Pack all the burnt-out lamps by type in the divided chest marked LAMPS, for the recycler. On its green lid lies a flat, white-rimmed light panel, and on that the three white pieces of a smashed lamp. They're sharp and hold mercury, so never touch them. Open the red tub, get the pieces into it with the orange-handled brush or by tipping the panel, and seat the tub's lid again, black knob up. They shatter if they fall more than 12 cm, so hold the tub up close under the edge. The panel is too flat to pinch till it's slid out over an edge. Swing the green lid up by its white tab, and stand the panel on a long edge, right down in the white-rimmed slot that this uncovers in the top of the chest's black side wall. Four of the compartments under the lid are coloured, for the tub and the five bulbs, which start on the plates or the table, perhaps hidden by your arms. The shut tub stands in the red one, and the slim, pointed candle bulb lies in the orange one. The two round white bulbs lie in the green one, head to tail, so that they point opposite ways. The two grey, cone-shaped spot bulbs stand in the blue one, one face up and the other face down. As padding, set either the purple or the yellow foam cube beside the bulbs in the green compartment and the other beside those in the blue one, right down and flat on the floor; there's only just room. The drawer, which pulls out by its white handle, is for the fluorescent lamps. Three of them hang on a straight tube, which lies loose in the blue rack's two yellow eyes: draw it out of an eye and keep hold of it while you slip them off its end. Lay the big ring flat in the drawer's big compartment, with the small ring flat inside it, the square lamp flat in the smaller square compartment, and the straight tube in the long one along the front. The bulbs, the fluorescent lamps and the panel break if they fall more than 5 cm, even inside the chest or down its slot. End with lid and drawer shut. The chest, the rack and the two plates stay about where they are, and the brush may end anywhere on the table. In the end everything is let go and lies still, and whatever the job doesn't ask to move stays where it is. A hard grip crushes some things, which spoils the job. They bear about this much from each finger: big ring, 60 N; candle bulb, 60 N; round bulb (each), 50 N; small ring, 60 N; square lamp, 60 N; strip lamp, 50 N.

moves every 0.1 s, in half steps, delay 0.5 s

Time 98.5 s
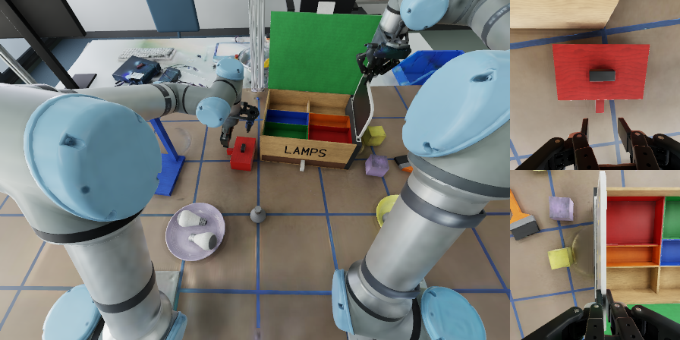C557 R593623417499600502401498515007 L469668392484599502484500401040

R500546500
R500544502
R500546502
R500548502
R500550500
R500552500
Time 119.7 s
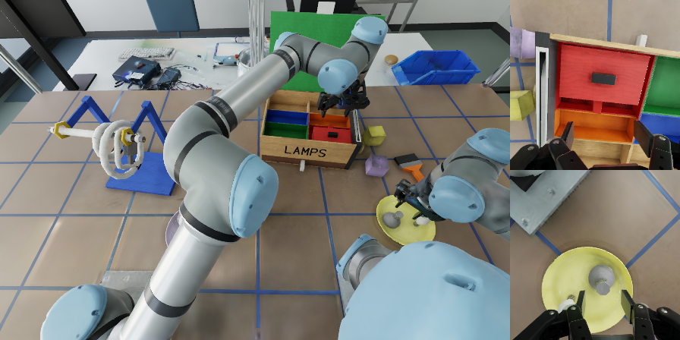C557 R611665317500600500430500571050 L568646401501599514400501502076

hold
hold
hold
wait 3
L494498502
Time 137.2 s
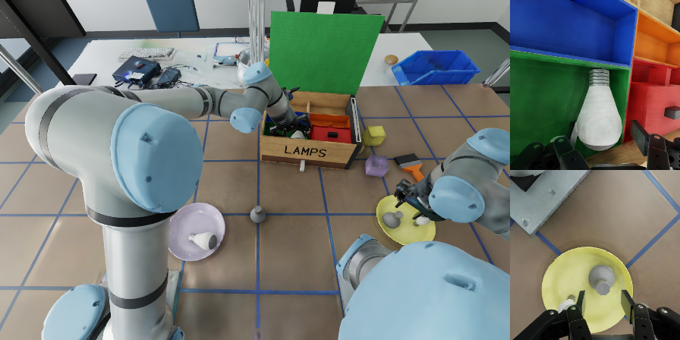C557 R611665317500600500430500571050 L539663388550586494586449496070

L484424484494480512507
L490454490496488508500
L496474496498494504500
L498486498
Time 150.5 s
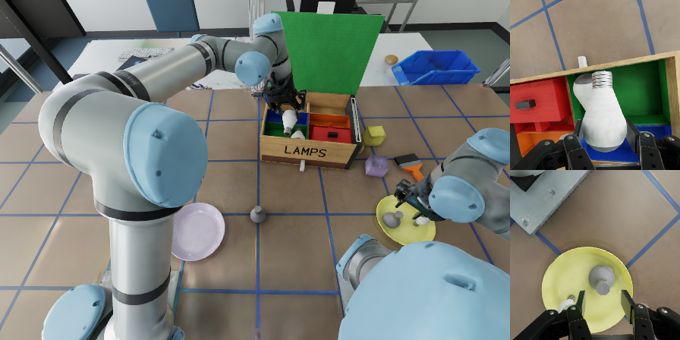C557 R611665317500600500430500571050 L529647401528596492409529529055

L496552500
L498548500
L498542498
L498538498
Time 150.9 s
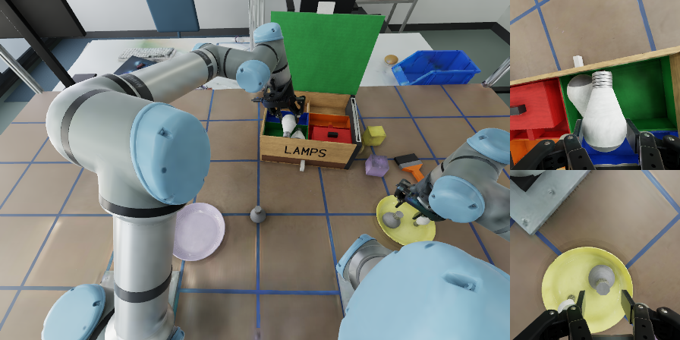C557 R611665317500600500430500571050 L529652401528596492409529531055

L498530498
L498524500
L498516500
L498510500
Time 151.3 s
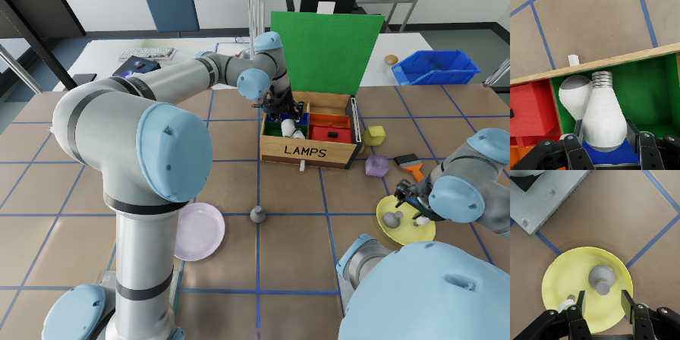C557 R611665317500600500430500571050 L529658401528596492410529532055

L498508500500500500514
L498504500500500500513
L498504500500500500513
L498502500500500500513
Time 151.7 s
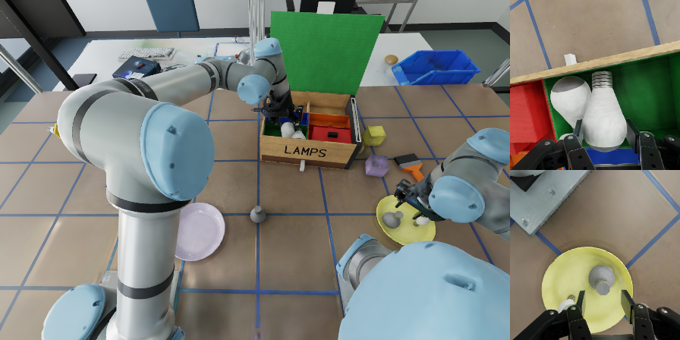C557 R611665317500600500430500571050 L529662401528596492410529532055

L498500500498500500513
L500500500
hold
hold
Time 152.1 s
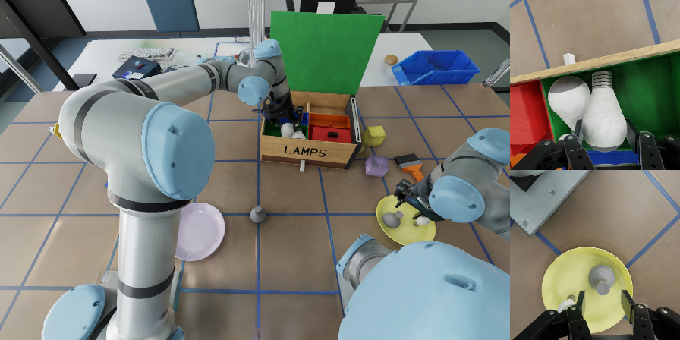C557 R611665317500600500430500571050 L529662401528596492410529532055

hold
hold
hold
hold
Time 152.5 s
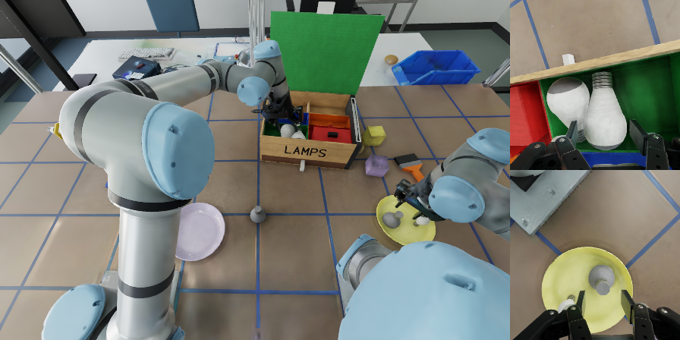C557 R611665317500600500430500571050 L528663401527596491410529531068

L500474498
L500448498
L500422498
L500400500
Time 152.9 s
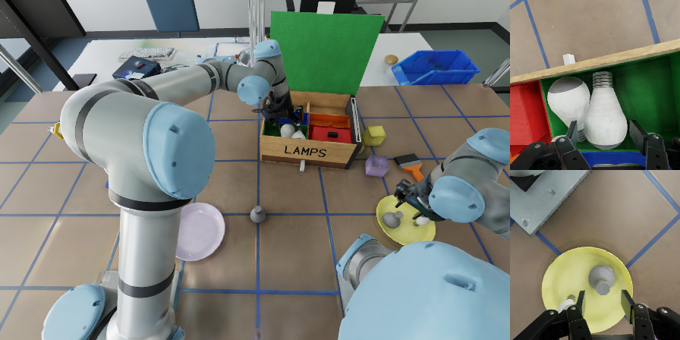C557 R611665317500600500430500571050 L529663401527596491410529531068

L494380484494510510491
L487366470484518520491
L481354456477526530482
L477346446473532538482
L479384454477526530487
L485420464484518522491
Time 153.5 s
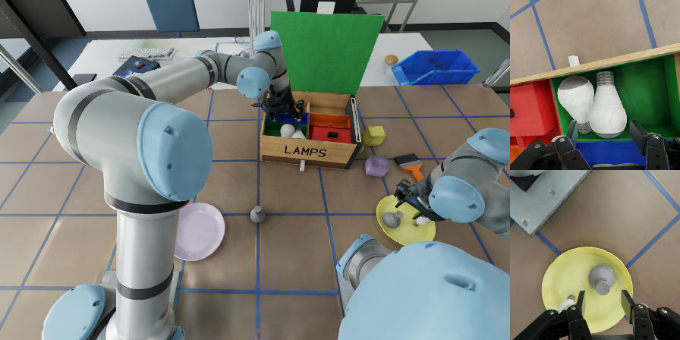C557 R611665317500600500430500571050 L529655401527596490410529531068

L490454478490510512500
L494476488496506506500
L498490494
L500496496
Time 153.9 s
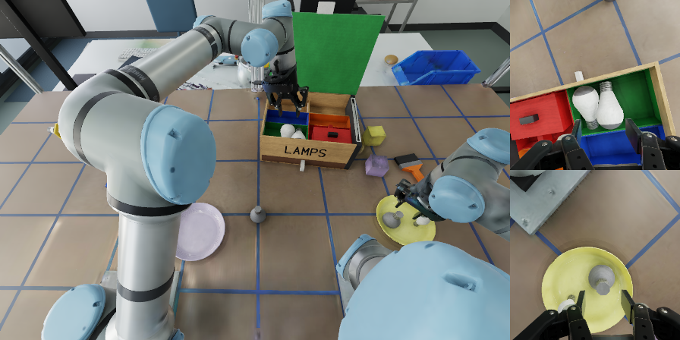C557 R611665317500600500430500571050 L527639397516597481410522537057

hold
hold
hold
hold
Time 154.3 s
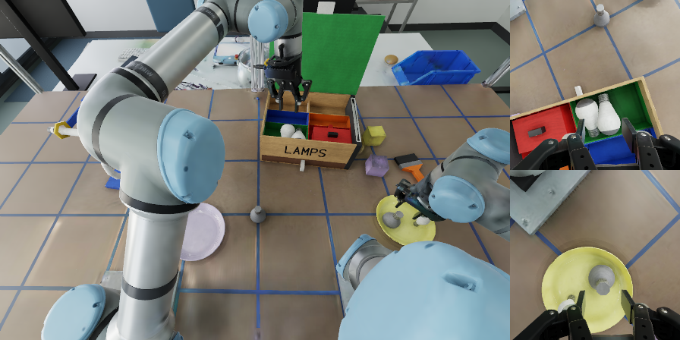C557 R611665317500600500430500571050 L525631394508597475411518542050

L498510490498500502500
L493530462492504508500
L483556418484512516500
L470584367476520526500
L451608315471528537500
L428624271465534545500
L437598313471528537500
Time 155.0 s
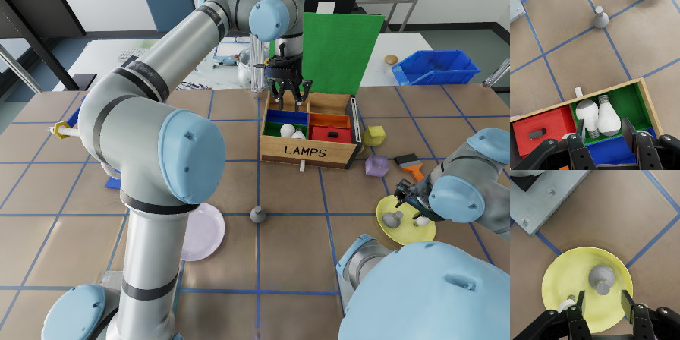C557 R611665317500600500430500571050 L525631393507596474411517543050

L420598293469532541500
L404592284467536543500
L388588270465538545500
L409564318473532534500
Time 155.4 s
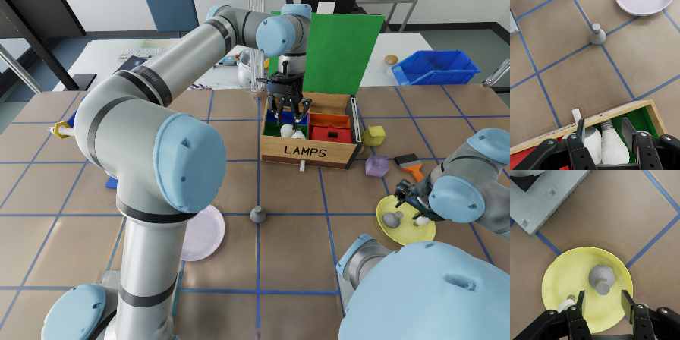C557 R611665317500600500430500571050 L522641380495594466413513547050

L405554328475530532500
L413542353478526528500
L426530381482522522500
L447520417486516516500
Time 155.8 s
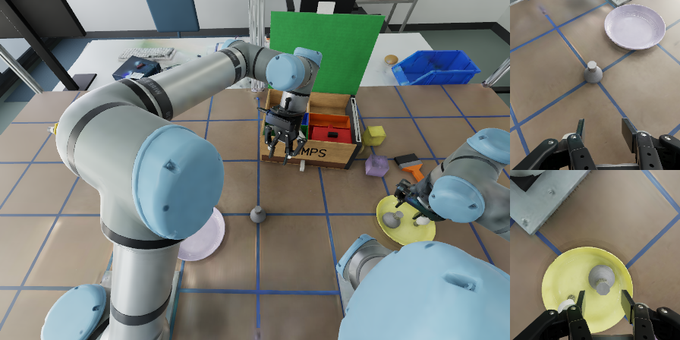C557 R611665317500600500430500571050 L513654354474586456419505558050

L467510449492510510500
L482504472496504506500
L492500486
L496498494
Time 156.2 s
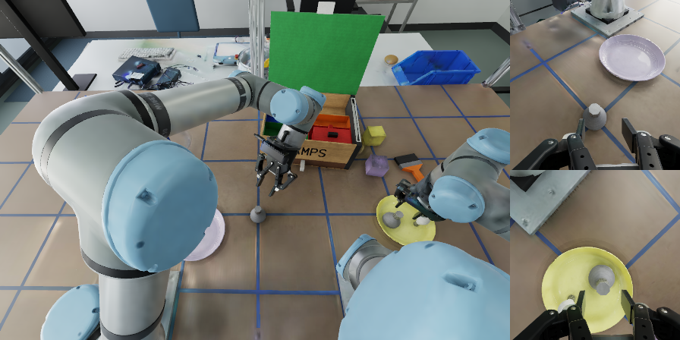C557 R611665317500600500430500571050 L502662333456576451426501568050

L498496498
hold
hold
hold
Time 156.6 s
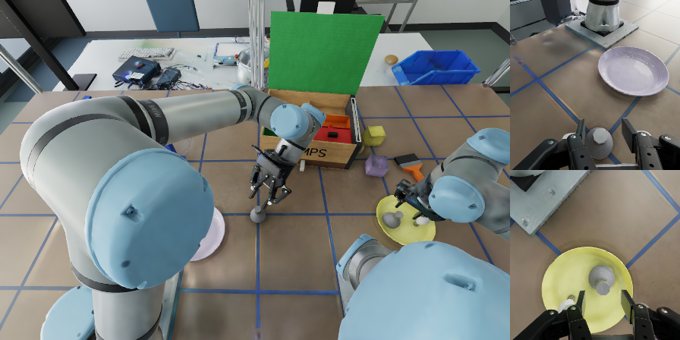C557 R611665317500600500430500571050 L497664325450571451430500571050

hold
hold
hold
L500514502
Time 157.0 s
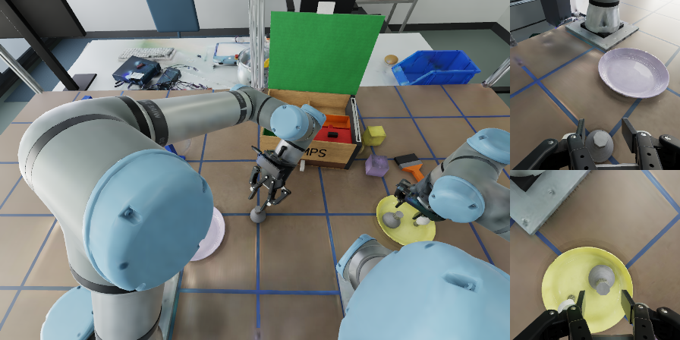C557 R611665317500600500430500571050 L497663324449570450430500571050

L502526502
L502536502
L500546500
L500552498
L500554498
L500552498
L500546498
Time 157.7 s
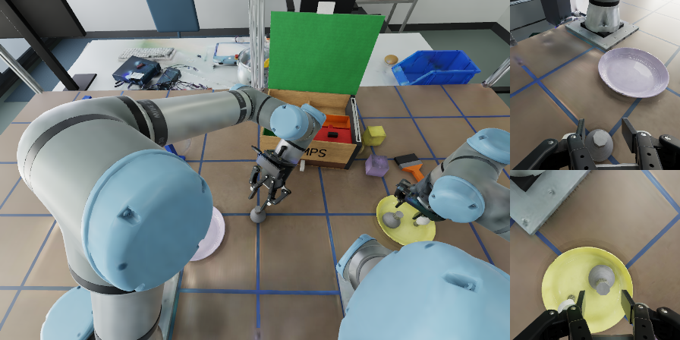C557 R611665317500600500430500571050 L497664324449571451430500571050

L500540498
L500532498
L500526498
L500520498
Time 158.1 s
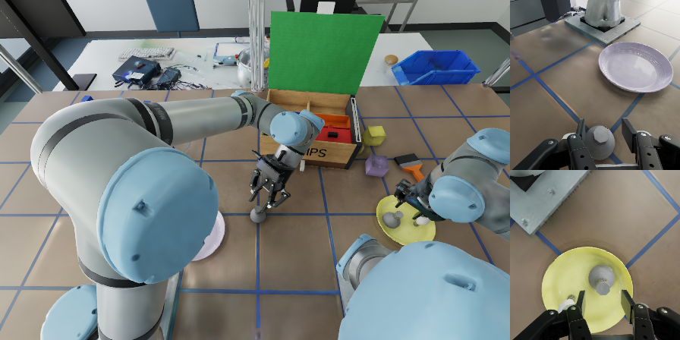C557 R611665317500600500430500571050 L497669324449571451430500571050

L500514498
L500510498498500500460
L500506498498500500460
L498506498498500500460
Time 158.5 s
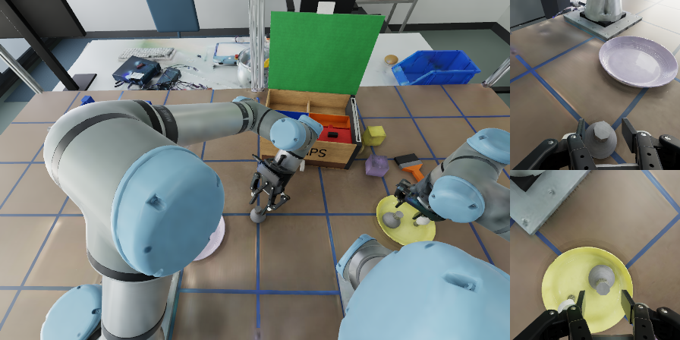C557 R611665317500600500430500571050 L497674324449571451430500571050

L498504500
L498502500500500500460
L500500500500500500473
L500500500500500500478
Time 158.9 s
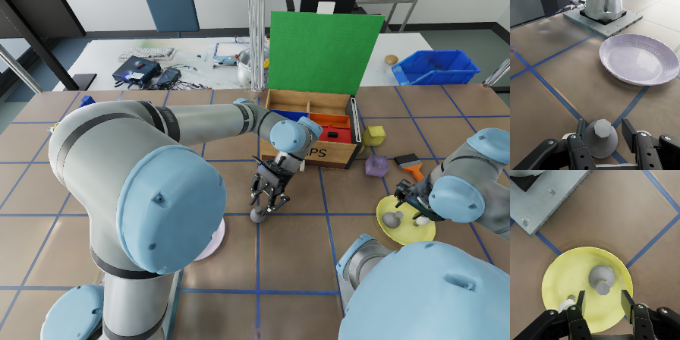C557 R611665317500600500430500571050 L497675324449571451430500571050

L500500500500500500478
L500500500500500500478
hold
hold
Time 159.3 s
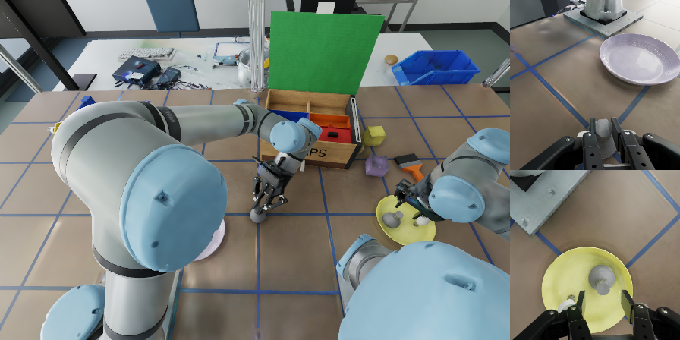C557 R611665317500600500430500571050 L497676324449570450430500571023

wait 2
L502458502502500498490
L502418504502500496490
L508392512508500484490
L516376522513498470490
L514402518512498472490
L512432514510498478490
L506460508506498486490
L504478504504500494490
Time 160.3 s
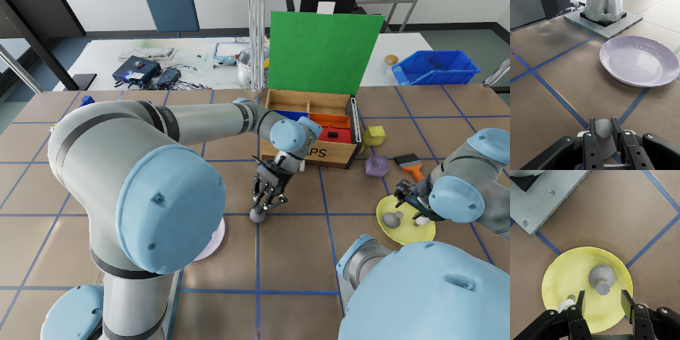C557 R611665317500600500430500571050 L497673324450571450430501571023

L502486502
L502490502
L500492502
L500496502
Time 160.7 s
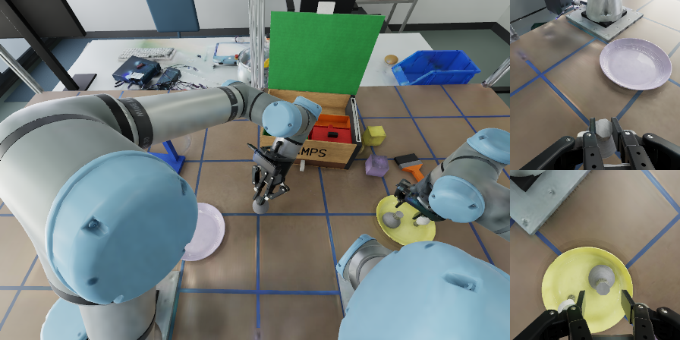C557 R611665317500600500430500571050 L498662326457577453430505571023

L500498500
L500500500
hold
hold
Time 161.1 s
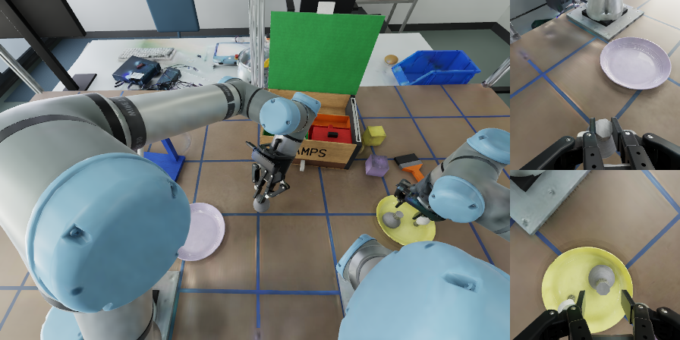C557 R611665317500600500430500571050 L499659327459579453430506571023

L502500500500498496490
L504500500500492488490
L510498498500484474490
L514494500501476458490
L524486504503470440490
L532474509509464424490
L540458519514462408490
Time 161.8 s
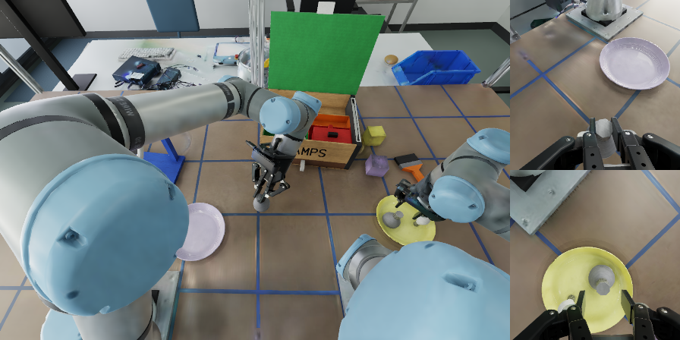C557 R611665317500600500430500571050 L499659327460579454430505571023

L545438529522460396490
L545414539532462387490
L541390547542466381490
L531368547552470381490
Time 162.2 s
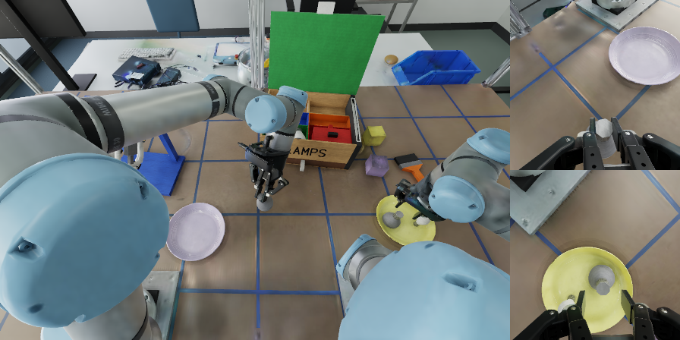C557 R611665317500600500430500571050 L501658327477584451425516565023

L519350544562476383490
L507336532570480389490
L494332518574484397490
L484336502576488407490
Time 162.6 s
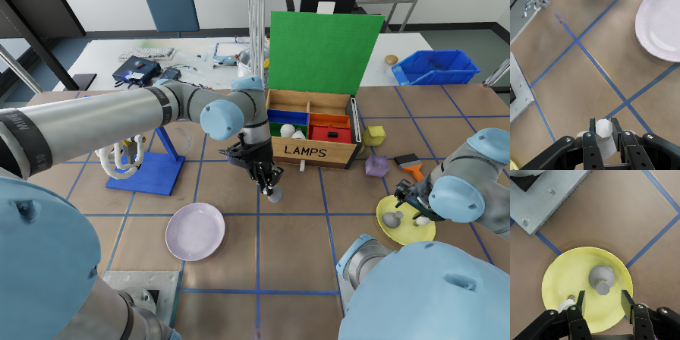C557 R611665317500600500430500571050 L506652330521588458428543554023

L478350486573492419490
L474370474567496433490
L475396470557498449490
L480424474543498463490
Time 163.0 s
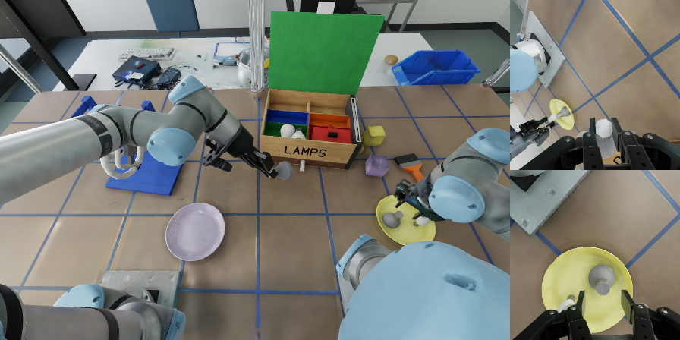C557 R611665317500600500430500571050 L509635335565574483447561560023

L488452480528498478490
L492474488516498488490
L496488494508500494490
L498496496
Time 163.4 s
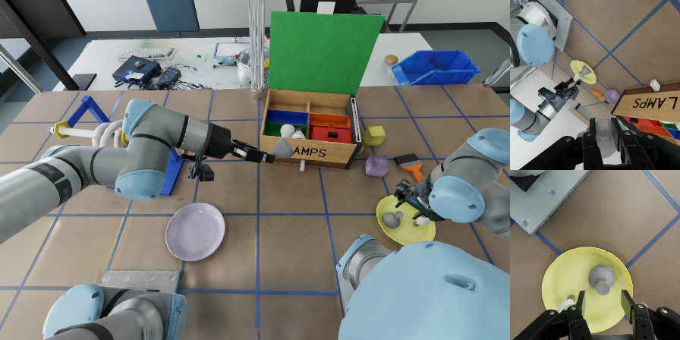C557 R611665317500600500430500571050 L507616335588548505466556576023

hold
hold
hold
hold
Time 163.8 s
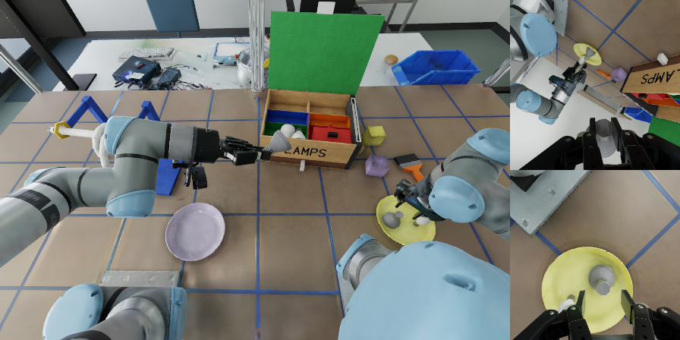C557 R611665317500600500430500571050 L505609332593536511471548583023

hold
hold
hold
R500512502
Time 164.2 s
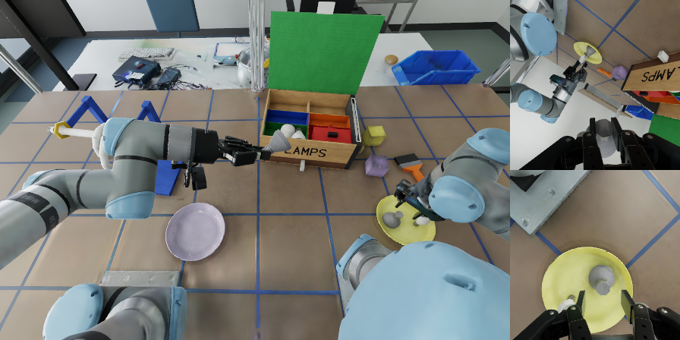C557 R611665317500600500430500571050 L505608332593535512472547584023

R502524504
R502536506
R502544506
R502548506
R502550506
R500538504
R500532502
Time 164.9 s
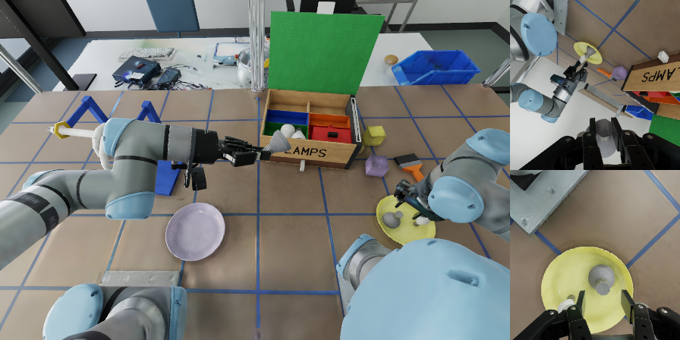C557 R612666317500600500430500571050 L505608332593535511472547584023

R500528500
R500522500
R500520500
R500514500
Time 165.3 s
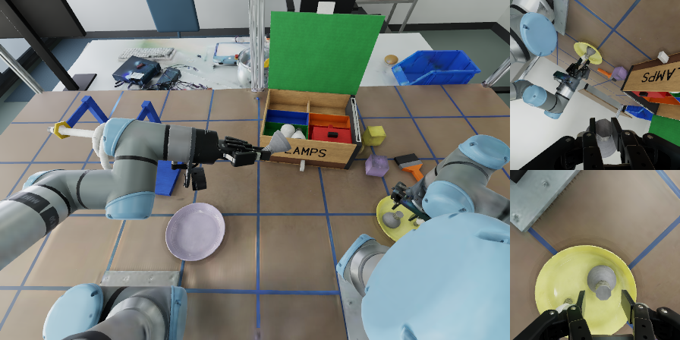C557 R612671318500600500430500571050 L505609332593535511472547583023

R500510500
R498506500500500500460
R498504500500500500460
R498502500500500500460
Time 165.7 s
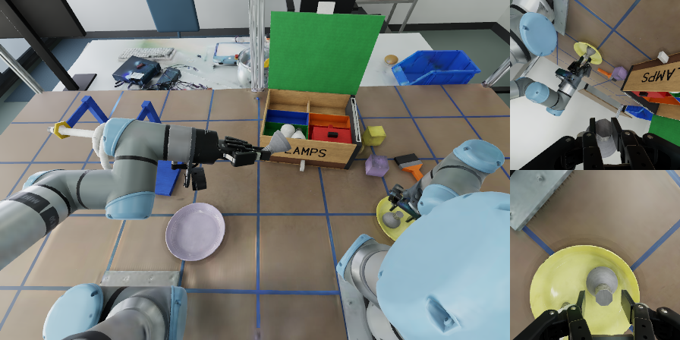C557 R612675318500600500430500571050 L505609332593535511472547583023

hold
R500500500500500500464
R500500500500500500477
R500500500500500500477
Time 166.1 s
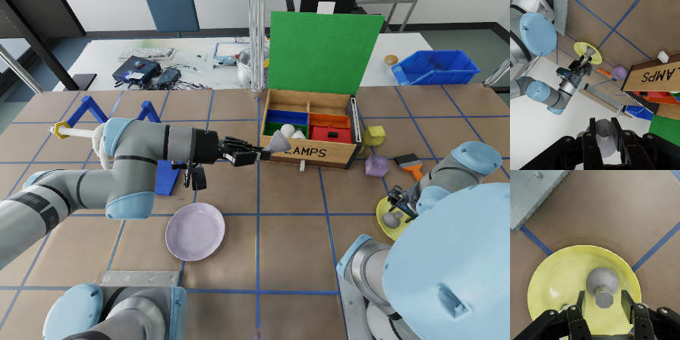C557 R612676318500600500430500571050 L505609332593535511472547583023

R500500500500500500478
hold
hold
hold
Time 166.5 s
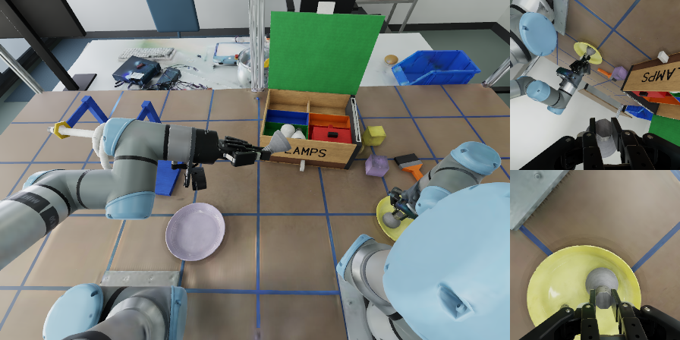C557 R612676318500600500430500571023 L505608332593535511472547583023

hold
R500468500
R500434500
R498402504500492500490
R496380506500484500490
R496402506500484500490
R496430504500488500490
R498458502500492500490
R500478502
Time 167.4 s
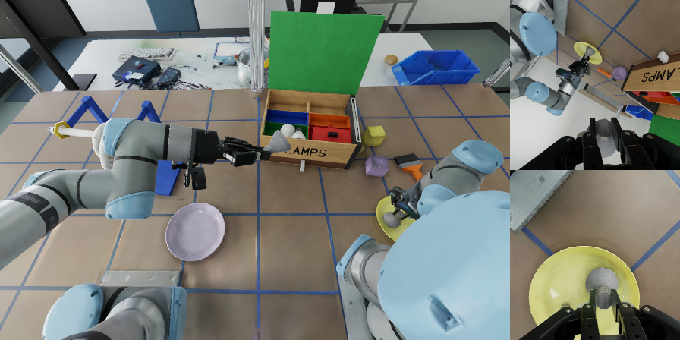C557 R612673318500600500430500571022 L505608332593535511472547583023

R500488502
R502492502
R502496502
hold
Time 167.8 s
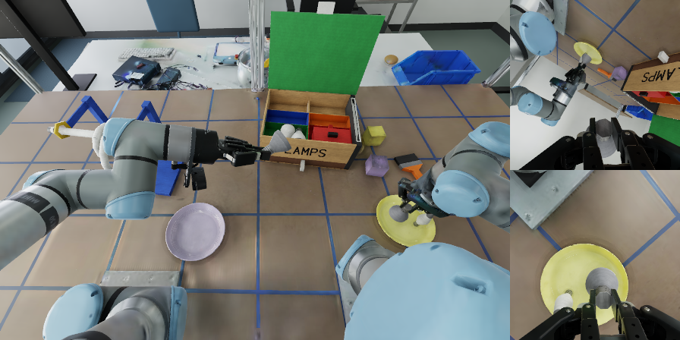C557 R611662319499600500426500567022 L505608332593535511472547583023

hold
hold
hold
R500496506
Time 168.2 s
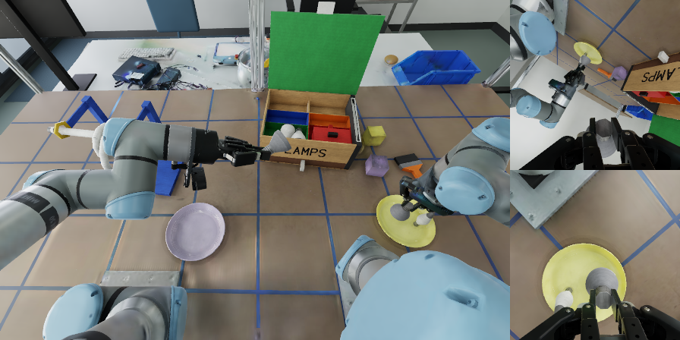C557 R611660319499600500425500566022 L505608332593535511472547583023

R502484524500494500490
R503464552500488500490
R502442590500480500490
R494422630500470500490
R483406670500462500490
R462396709500456500490
R434396741500450500490
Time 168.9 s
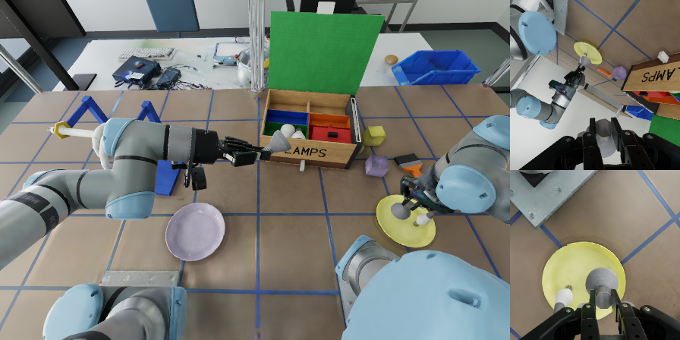C557 R612659319500600500425500566022 L505608332593535511472547583023

R439422695500460500490
R412428712500458500490
R378438724500454500490
R395454680498464500490
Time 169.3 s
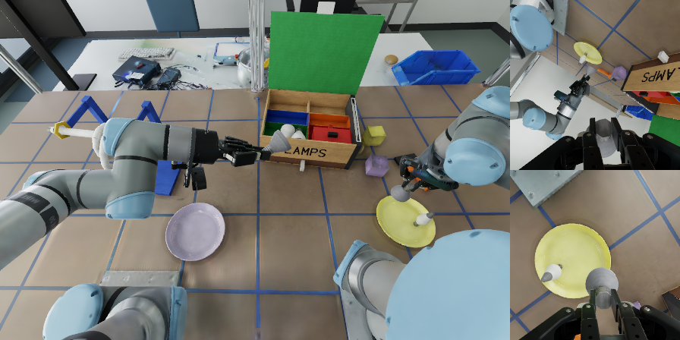C557 R611650334500600500418500557022 L505608332593535511472547583023

R357458698498458500490
R321468703498454500490
R349478661500464500490
R315486667500460500490
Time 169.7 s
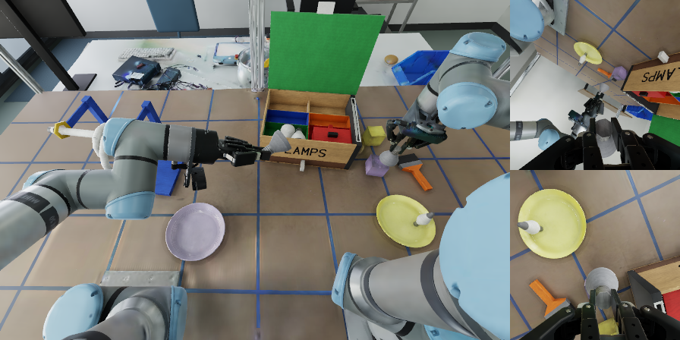C557 R604639360500600500409500541022 L505608332593535511472547583023

R289496660500460500490
R326500623500468500490
R304506617500466500490
R298514602500466500490
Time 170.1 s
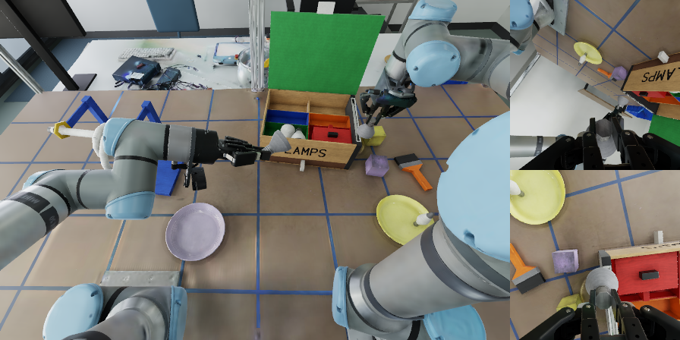C557 R589634384500600500403500524022 L505608332593535511472547583023

R294518590500468500490
R309520573500470500490
R349518553498478500490
R399514532498484500490
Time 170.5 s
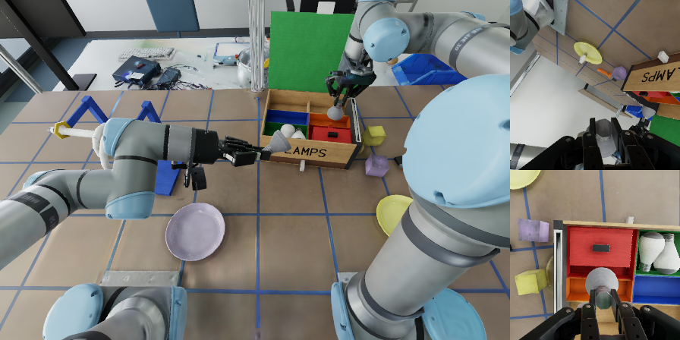C557 R567632403500600500400500508022 L505608332593535511472547583023

R438510517498492500490
R468506507
R484504502
R492502500
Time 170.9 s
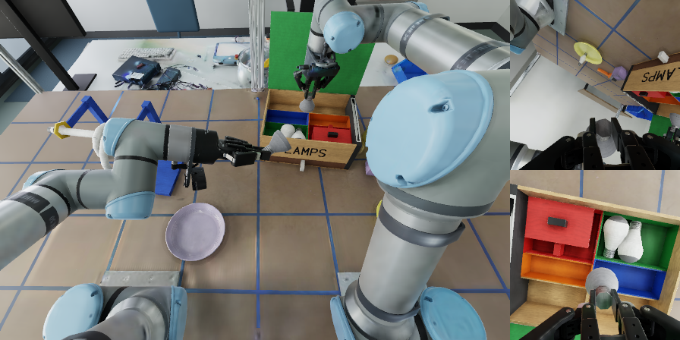C557 R543634415500600500400500495022 L505608332593535511472547583023

R496502500
hold
hold
hold
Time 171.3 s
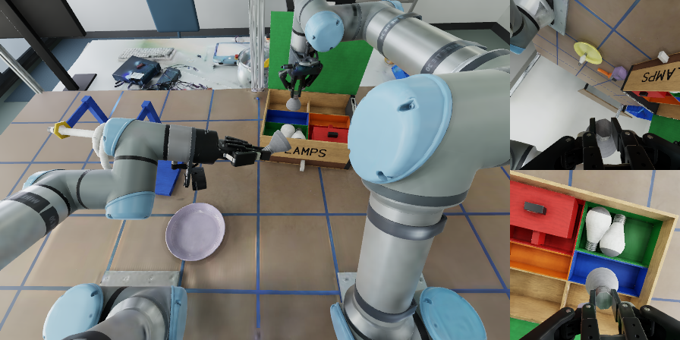C557 R534635418500600500400500490022 L505608332593535511472547583023

hold
R500512500
R500524500
R500536500
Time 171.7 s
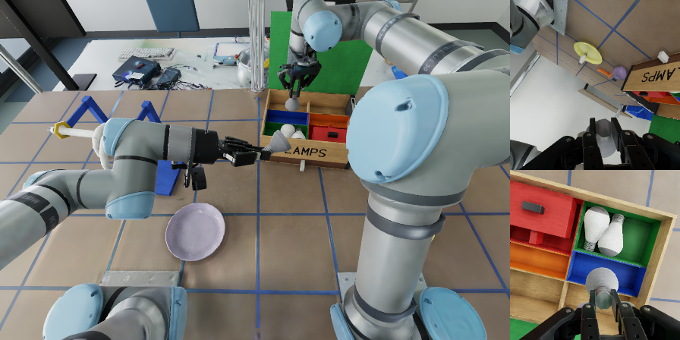C557 R533635418500600499401500490022 L505608332593535511472547583023

R500544498
R500548498
R500550498
R498546498
R498546498
R500548500
R500548500
